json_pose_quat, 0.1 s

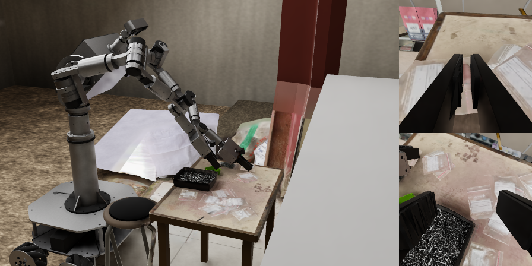R 552 -157 134, 52 26 -81, 46 -89 1, 72. L 648 84 20, 79 6 -61, 8 -100 0, 9. Camera 1024 -1686 848, -31 89 -34, 94 33 0
{"right": {"position": [0.552, -0.157, 0.134], "rotation": [0.069, -0.925, -0.224, -0.300], "gripper": 0.072}, "left": {"position": [0.648, 0.084, 0.020], "rotation": [0.017, -0.897, -0.039, -0.441], "gripper": 0.009}}

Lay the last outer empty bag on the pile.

{"right": {"position": [0.551, -0.154, 0.135], "rotation": [0.071, -0.924, -0.226, -0.300]}, "left": {"gripper": 0.000}}
